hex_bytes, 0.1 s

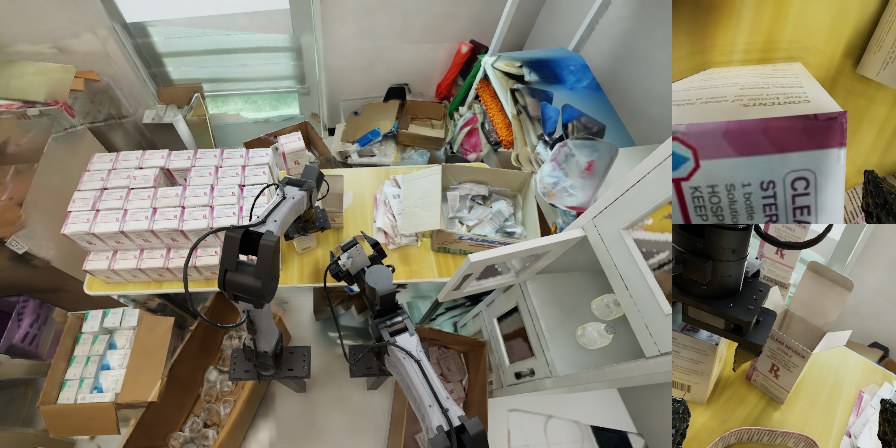R 12 789 392, -39 19 90, 85 -31 43, 93. L -108 881 479, -4 99 10, 95 1 30, 85. Camera 960, -2 87 50, 100 2 0

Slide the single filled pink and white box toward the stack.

800800800800800800000810804800800800800183
